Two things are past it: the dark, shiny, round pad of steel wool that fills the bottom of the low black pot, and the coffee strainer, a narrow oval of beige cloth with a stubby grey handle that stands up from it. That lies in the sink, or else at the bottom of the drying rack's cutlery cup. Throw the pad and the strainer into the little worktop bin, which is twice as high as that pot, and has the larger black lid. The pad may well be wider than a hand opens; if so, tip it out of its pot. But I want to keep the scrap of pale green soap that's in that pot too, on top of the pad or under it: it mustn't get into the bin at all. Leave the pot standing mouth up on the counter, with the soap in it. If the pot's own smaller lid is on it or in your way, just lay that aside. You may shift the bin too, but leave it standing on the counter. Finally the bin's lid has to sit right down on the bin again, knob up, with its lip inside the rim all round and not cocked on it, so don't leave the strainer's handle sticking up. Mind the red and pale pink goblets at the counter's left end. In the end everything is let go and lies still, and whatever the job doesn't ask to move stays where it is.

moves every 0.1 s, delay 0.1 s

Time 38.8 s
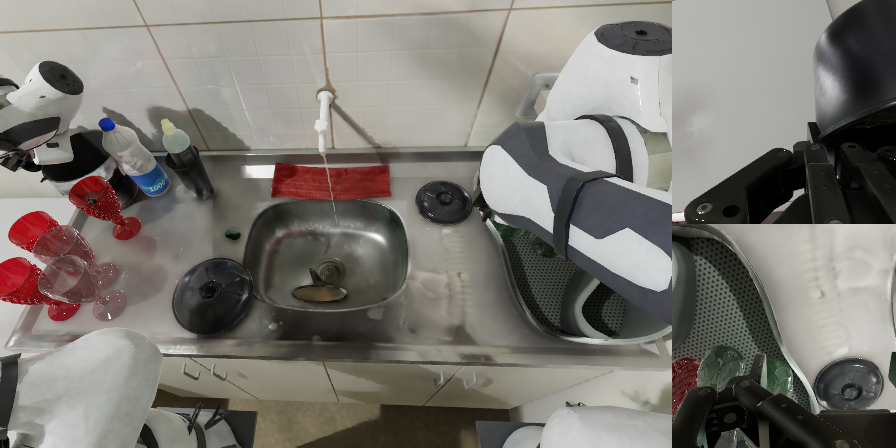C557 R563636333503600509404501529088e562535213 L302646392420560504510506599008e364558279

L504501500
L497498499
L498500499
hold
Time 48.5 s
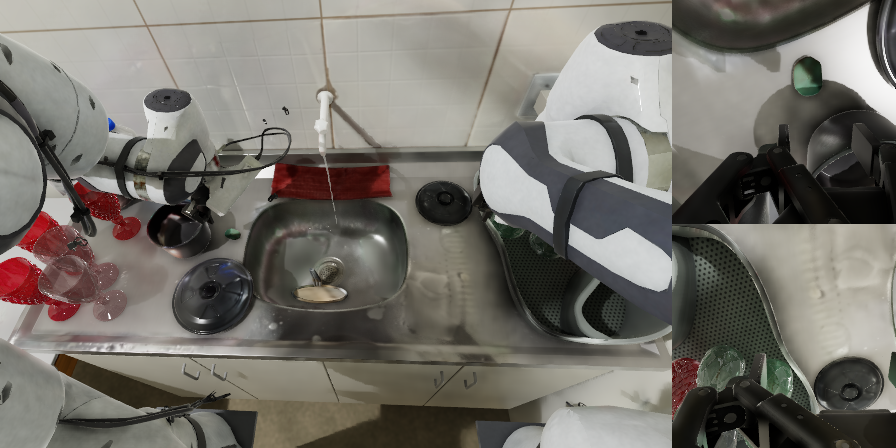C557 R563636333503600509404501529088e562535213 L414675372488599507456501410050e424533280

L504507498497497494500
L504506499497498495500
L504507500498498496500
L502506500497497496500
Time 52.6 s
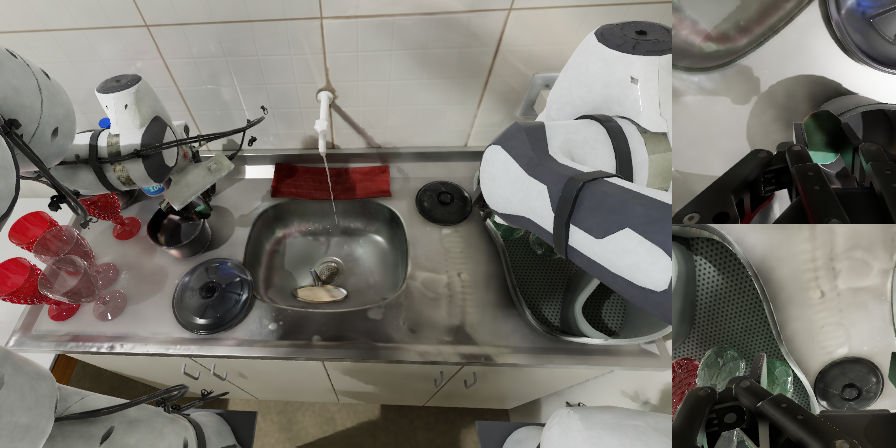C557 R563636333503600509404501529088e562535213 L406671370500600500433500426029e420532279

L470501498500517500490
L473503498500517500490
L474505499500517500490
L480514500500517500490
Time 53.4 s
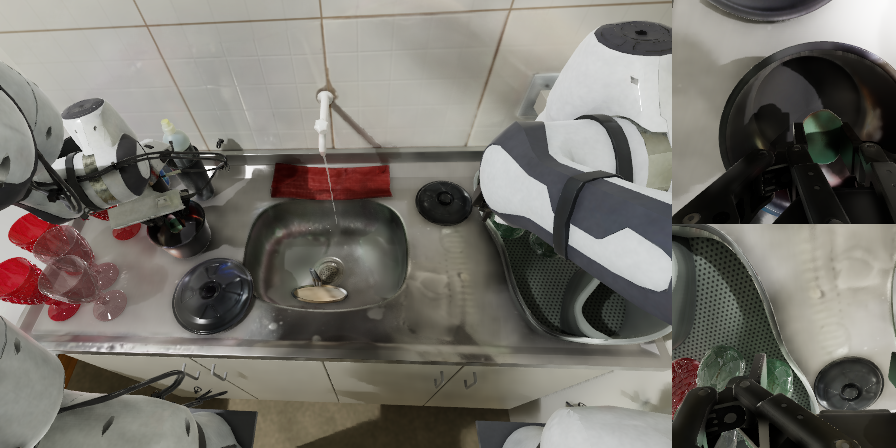C557 R563636333503600509404501529088e562535213 L388681368500600499406500465029e416536286

L500509501500504500490
L499507501501503500490
L500508500501504500490
L501511500500504500490
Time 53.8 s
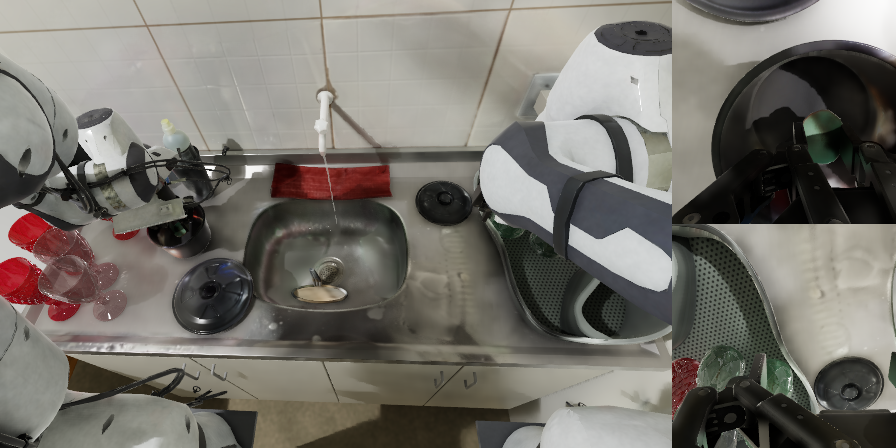C557 R563636333503600509404501529088e562535213 L388685368500600500404500472029e416538290

L499509501
L500505502500502500490
L500505501500503499490
L500507500500503500490
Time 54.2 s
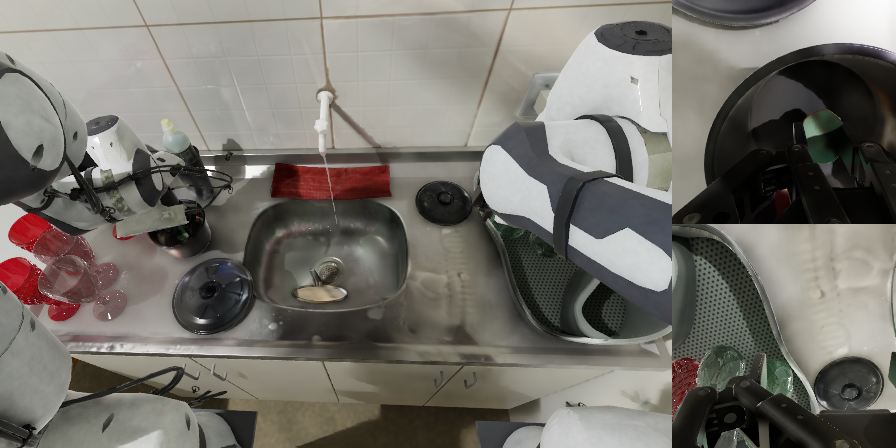C557 R563636333503600509404501529088e562535213 L388689368500600499403500476029e416540293

L500506501501502500490
L500503501501501500514
L500500500500501500510
L499500500500500500510
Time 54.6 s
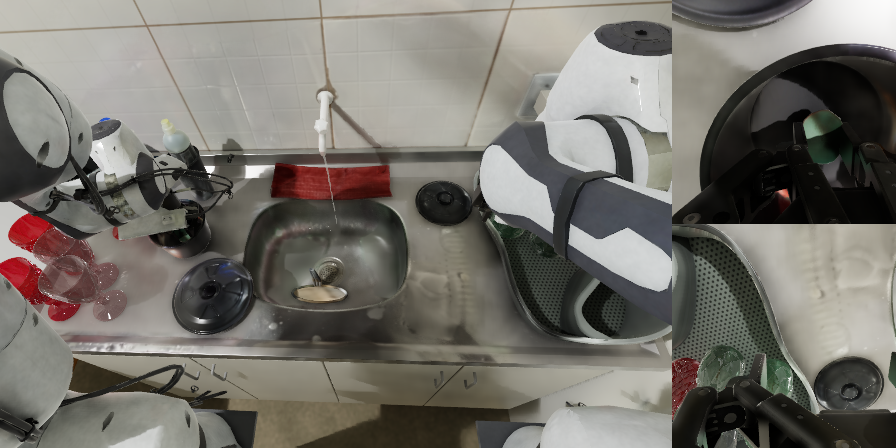C557 R563636333503600509404501529088e562535213 L388691368500600500402500478031e415541295

hold
hold
hold
hold
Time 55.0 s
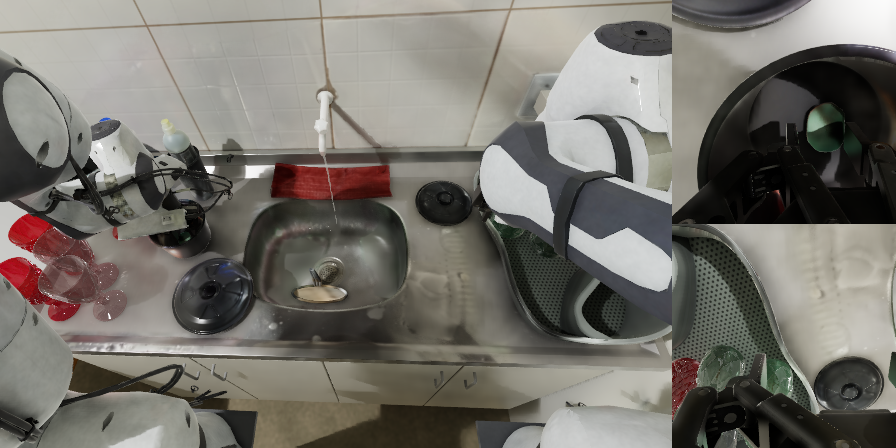C557 R563636333503600509404501529088e562535213 L388691368500600500402500478039e415540293

L500478500
L500457500
L503446497498504501500
L505454494497508501500
L514476494496513503495
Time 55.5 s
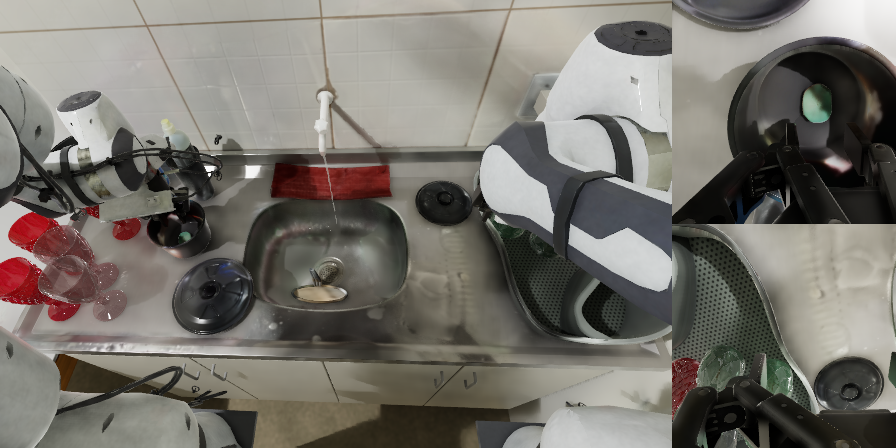C557 R563636333503600509404501529088e562535213 L389674368500600499402500482039e416534283

L520486494495517503495
L528496492494517504500
L530500492495517503500
L531502492495518503500
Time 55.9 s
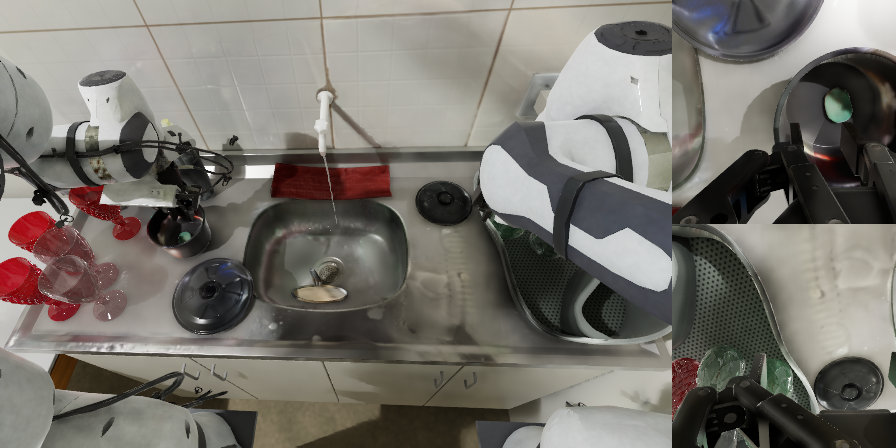C557 R563636333503600509404501529088e562535213 L399669366495600492400495507034e418532278

L530501491495518503500
L529501491495517504500
L530501492495517503500
L530504492495517503500
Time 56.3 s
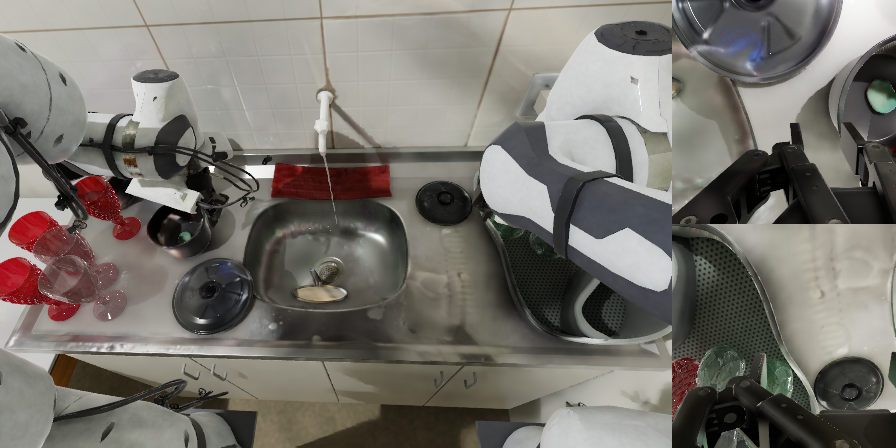C557 R563636333503600509404501529088e562535213 L413670363488598487406493534034e421532278

L529505493495517503500
L528507493495518504500
L528508493494518504500
L527510493494517504500
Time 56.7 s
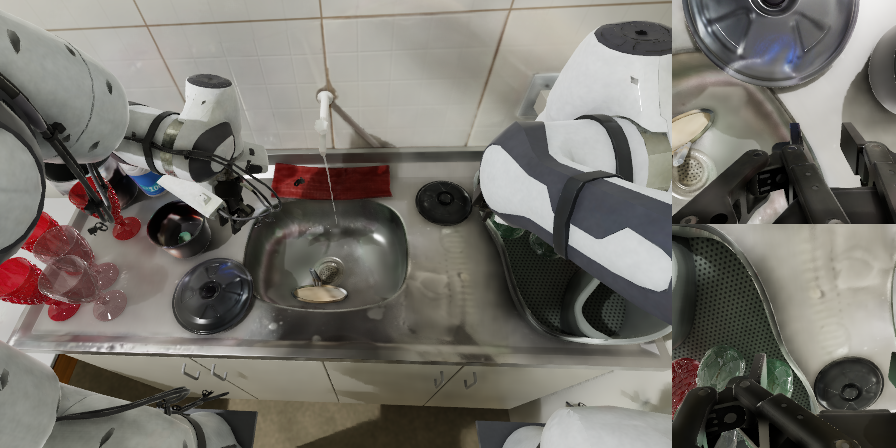C557 R563636333503600509404501529088e562535213 L426673361480597484419493558034e425533280

L527511495495517503500
L526513495495518503500
L526513494495518503500
L526515494495517504500
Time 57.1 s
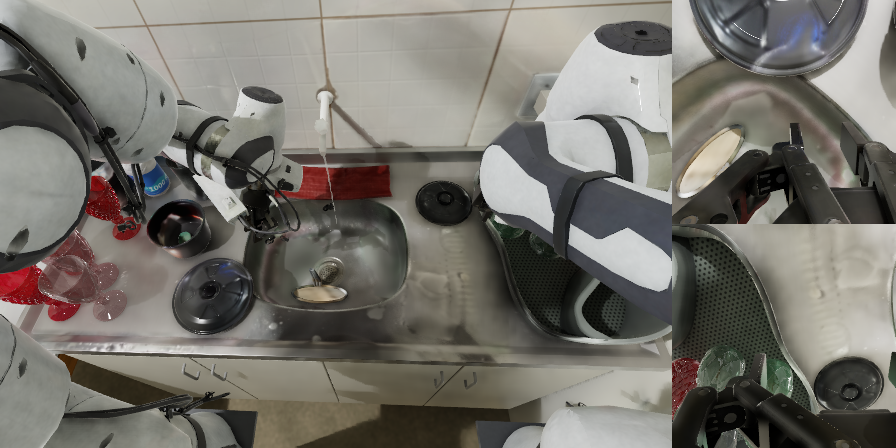C557 R563636333503600509404501529088e562535213 L438678358472594482438496578034e430536285

L526516495495517504500
L525517495495518504500
L525517496495518503500
L525516495495517503500
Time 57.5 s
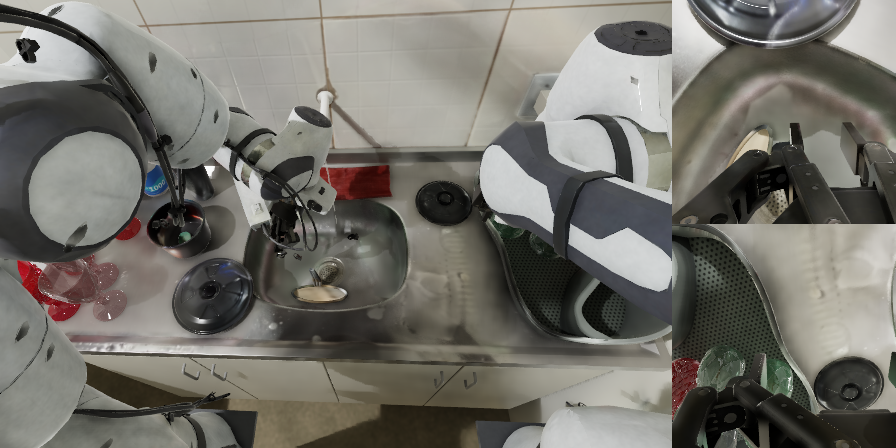C557 R563636333503600509404501529088e562535213 L450686356463591484462501592034e437540291

L526515495495517503500
L526516496496518504500
L526516496496518504500
L514509498497510502500
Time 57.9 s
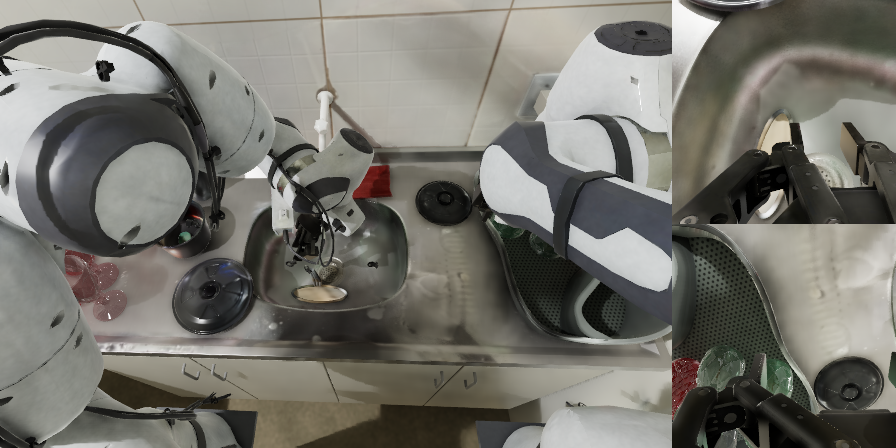C557 R563636333503600509404501529088e562535213 L462693353455589488488507599034e443545296

L512507499497508502500
L512507499497510502500
L517511496498511503500
L510507498499506502500
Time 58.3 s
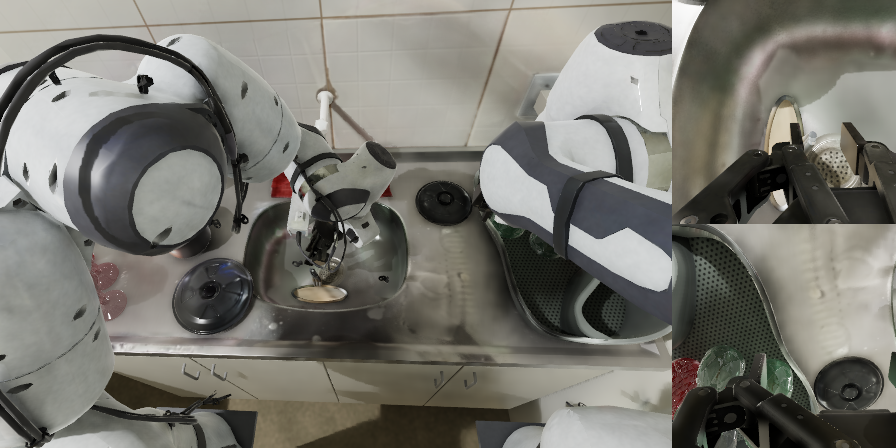C557 R563636333503600509404501529088e562535213 L468697352452587491502511599034e447549299

L505503501499504501500
L505503501498505501500
L508505498498506501500
L507505499499505501500
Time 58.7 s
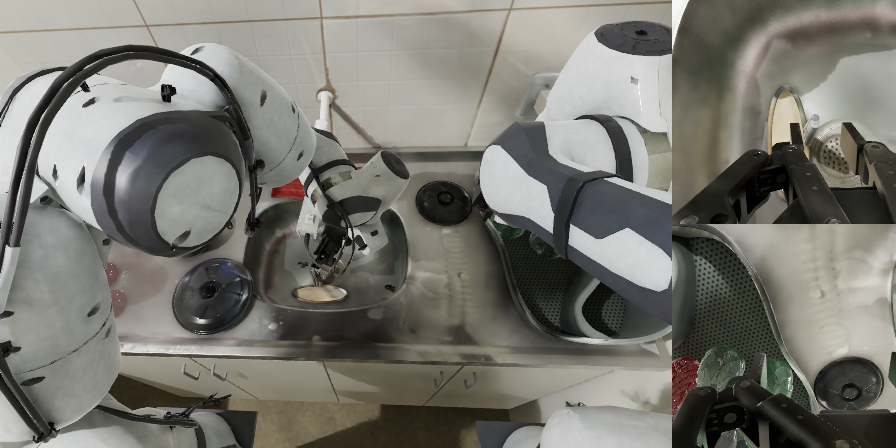C557 R563636333503600509404501529088e562535213 L472699352450586493510514598034e450551300

L504502501500504501500
L504503500499504501500
L506504499499504501500
L505503500499504501500
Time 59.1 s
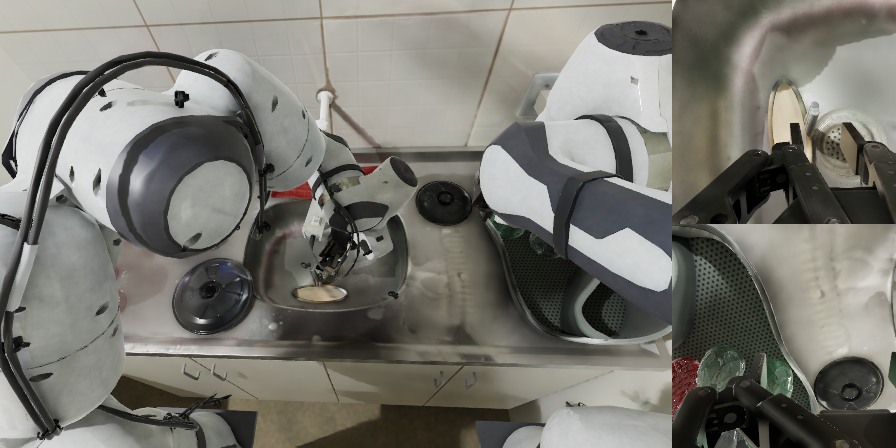C557 R563636333503600509404501529088e562535213 L474701351449586495516516597034e452553301

L502501501
hold
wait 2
L493509501
L488518500500502501500
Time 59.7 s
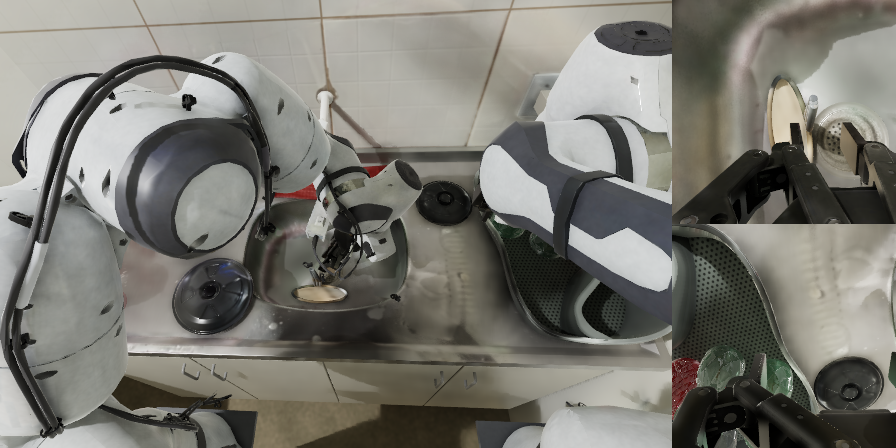C557 R563636333503600509404501529088e562535213 L475702351448585496519516597034e453554302

L487523499
L490518500
L493511501
L496506501
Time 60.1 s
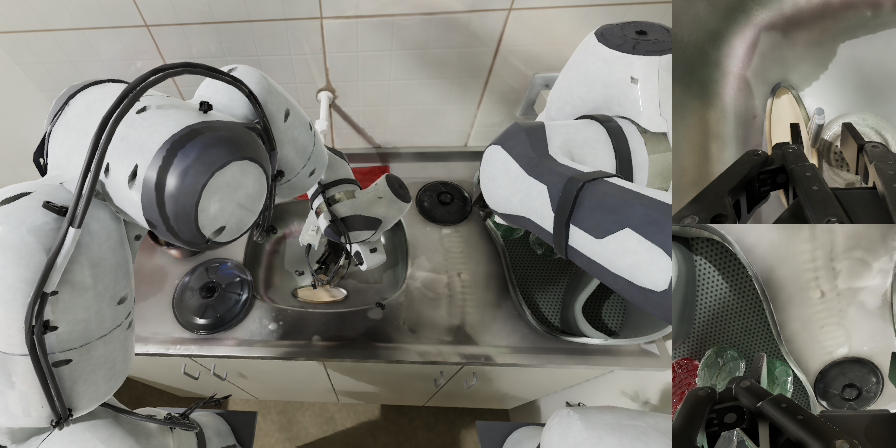C557 R563636333503600509404501529088e562535213 L470709351447585496520517596034e453557305

L497507499
L496506500
L495507500
L496507500
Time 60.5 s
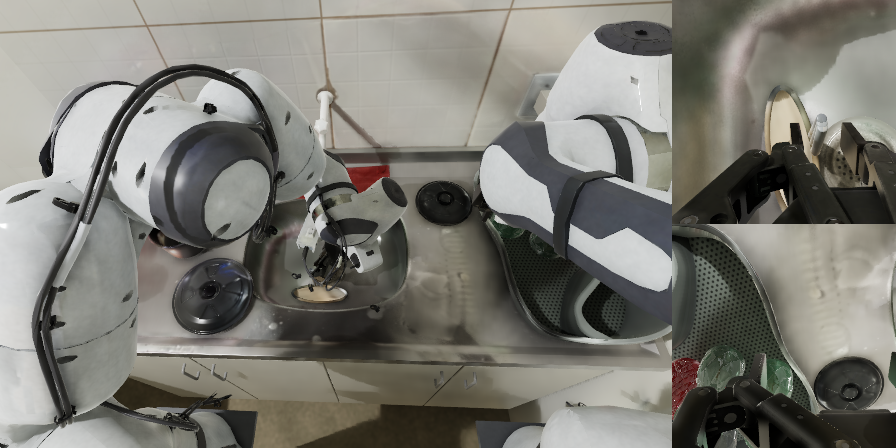C557 R563636333503600509404501529088e562535213 L469712351447585496520517596034e453558306

L497507500
L496507500
L497505501
L498503501501500499466
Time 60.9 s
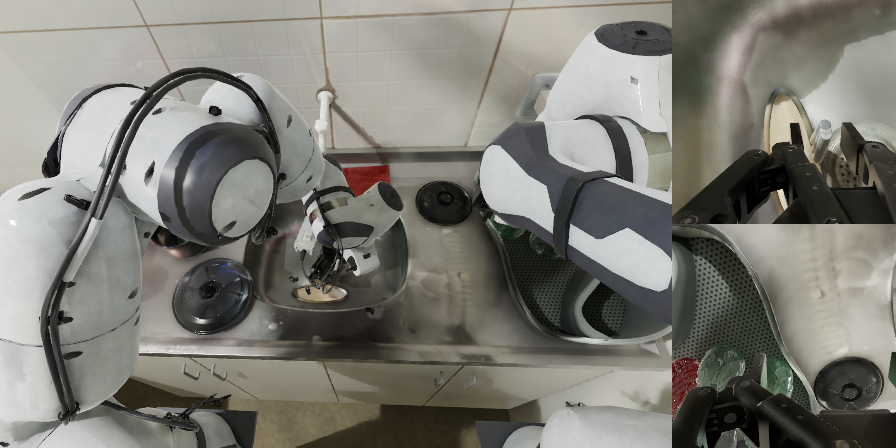C557 R563636333503600509404501529088e562535213 L467715350447585496520517596034e454560307

L500501500501500499466
L500500499500500500469
L500499500500500500478
L500499500500500500487
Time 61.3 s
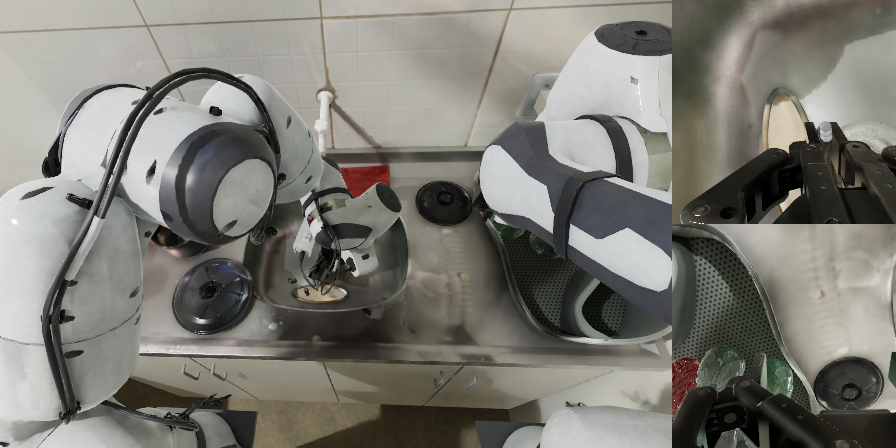C557 R563636333503600509404501529088e562535213 L467715351448585496520516597011e453560307

L500499499500500500492
L500500499500500500493
L500500500500500500493
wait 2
L499479501
L498457502
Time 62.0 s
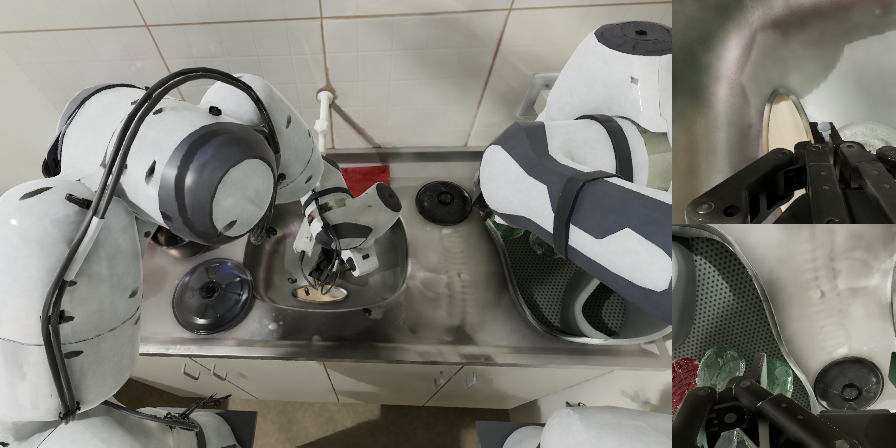C557 R563636333503600509404501529088e562535213 L467714351448585497520516597007e453558306

L497442501
L497446500
L494455500
L490455502
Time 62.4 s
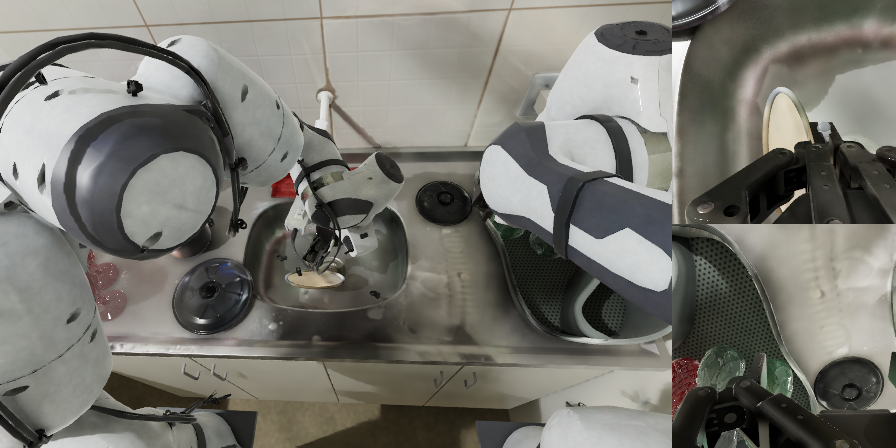C557 R563636333503600509404501529088e562535213 L466693352448585497520516597007e446546296

L483459503500499498493
L480467503500498496493
L477477503500497495493
L477480505501497495493
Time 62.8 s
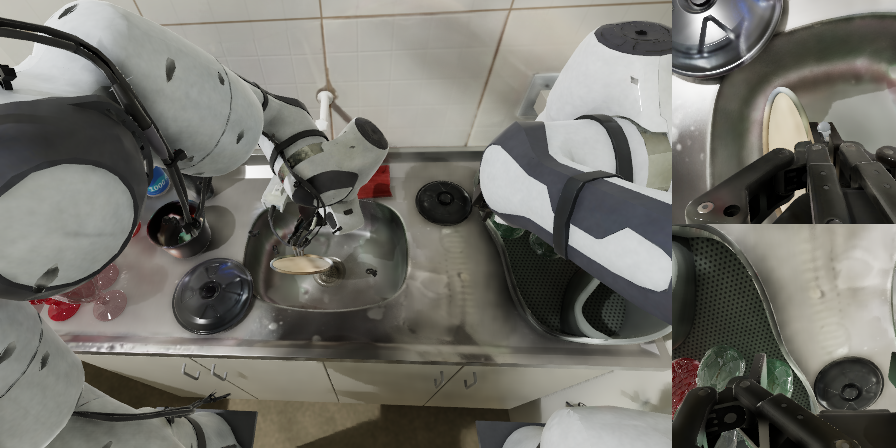C557 R563636333503600509404501529088e562535213 L459677354450587496518514597007e438538286

L476480505501498496493
L475480505501498496493
L475480505500498496493
L475481505500498496493
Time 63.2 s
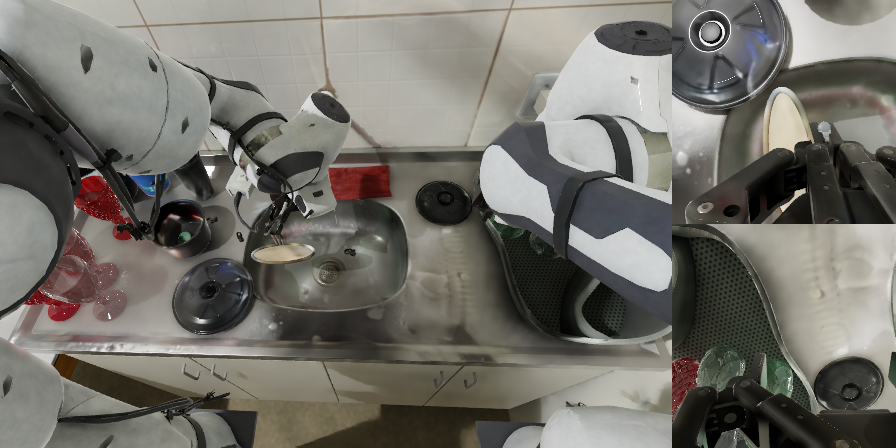C557 R563636333503600509404501529088e562535213 L448668356455589496515512598007e432533277

L475481505501498496493
L475481506501498496493
L475481505501498495493
L476480506501498495493
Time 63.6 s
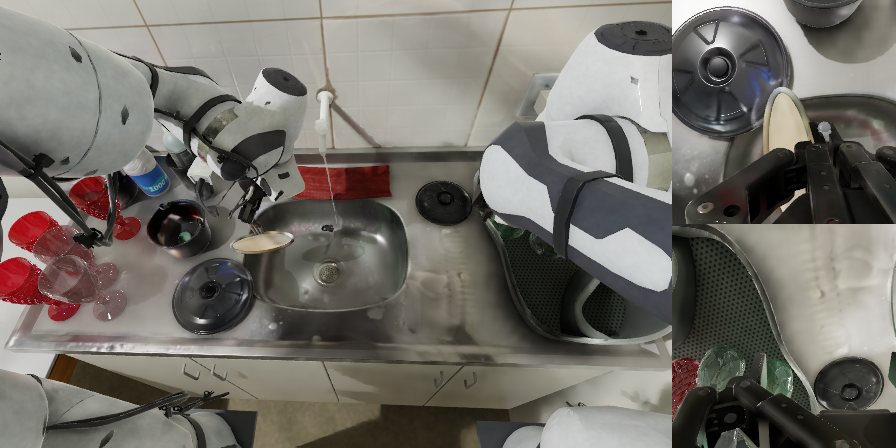C557 R563636333503600509404501529088e562535213 L437659358460592496512509599007e427530269

L475481506501498496493
L475481506501498496493
L474482506500497496493
L474482506500497496493
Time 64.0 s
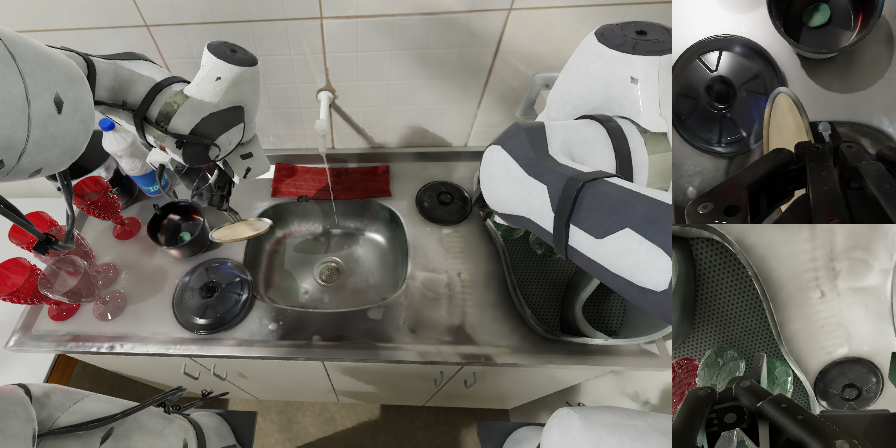C557 R563636333503600509404501529088e562535213 L426651360466594497509507599007e423528262

L473483507500498496493
L474483507501498496493
L473483507501498495493
L473484508501498496493
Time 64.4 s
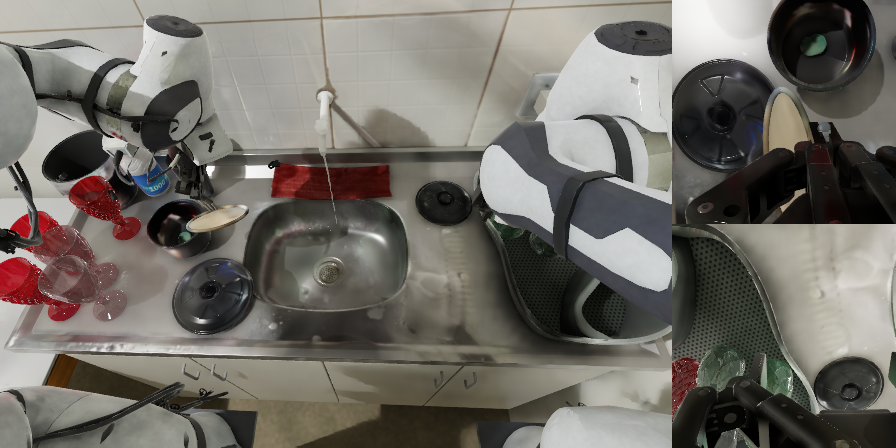C557 R563636333503600509404501529088e562535213 L414644363471596497505505600007e420528258

L472485508500498496493
L473486509500498496493
L472486509501498495493
L471487509501498496493
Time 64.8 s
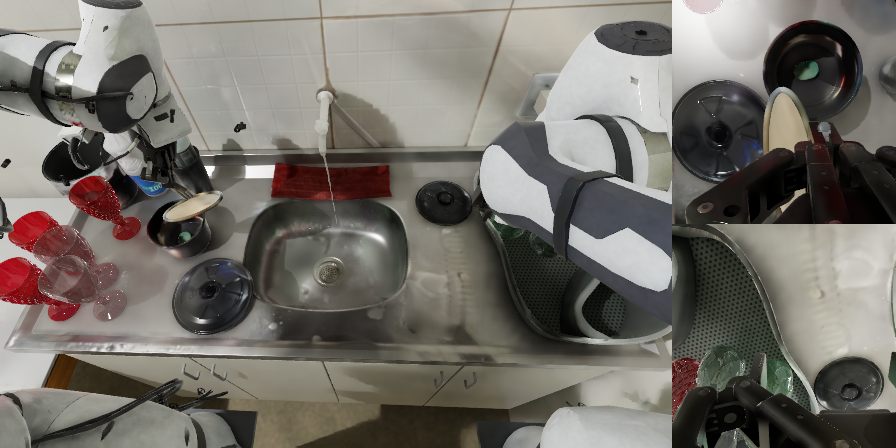C557 R563636333503600509404501529088e562535213 L401637366477597498502503600007e418528256

L472488509501497496493
L472488510500497496493
L471489511500498496493
L471490511500498496493
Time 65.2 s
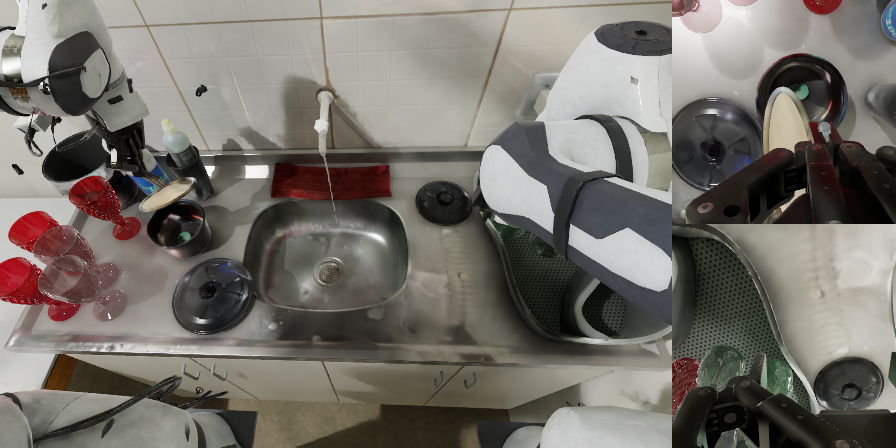C557 R563636333503600509404501529088e562535213 L388632369482598499498501600007e416528257

L471490511501498496493
L471490511501498496493
L470492511501498496493
L470493511500498496493
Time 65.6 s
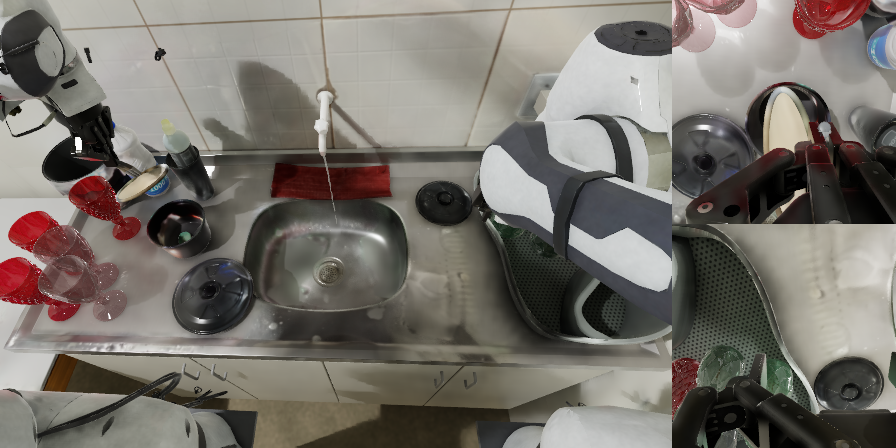C557 R563636333503600509404501529088e562535213 L375628373487599500494499600007e414528262

L469494511500499497493
L469494512
L469496511
L469497511
